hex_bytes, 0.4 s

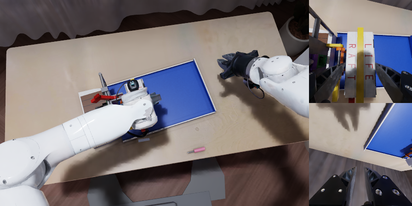R 240 822 442, -37 70 61, -83 5 -56, 19. L -51 894 297, -5 93 38, 95 -8 32, 72. Camera 999, 0 95 32, 100 0 0

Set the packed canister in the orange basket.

83387B80A7D0817830C768008107FE7FB7FE806A38
